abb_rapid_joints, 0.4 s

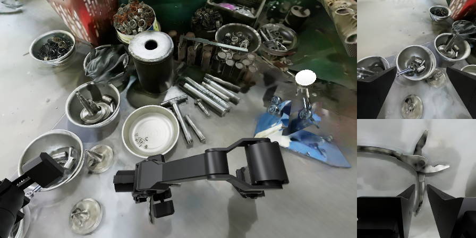R joints 53 104 60 -48 0 -12, 176 3 13, -2 -4 -100, 91 -42 0, 20. L joints 1 70 73 -45 -1 -1, 349 240 286, 74 3 -67, 4 -100 0, 86. Camera 90 -4 690, 35 -27 -90, -61 -79 0
T_ROB_R: MoveAbsJ [53.1,104.0,59.7,-47.7,0.5,-11.7], vmax, fine, tool0;
T_ROB_R: g_MoveTo 20.2;
T_ROB_L: MoveAbsJ [1.1,70.2,73.3,-45.4,-1.0,-0.9], vmax, fine, tool0;
T_ROB_L: g_MoveTo 85.9;

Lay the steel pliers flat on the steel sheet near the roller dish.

T_ROB_R: MoveAbsJ [53.0,101.2,62.8,-53.6,0.5,-11.8], vmax, fine, tool0;
T_ROB_R: g_MoveTo 32.3;
T_ROB_L: g_MoveTo 86.0;
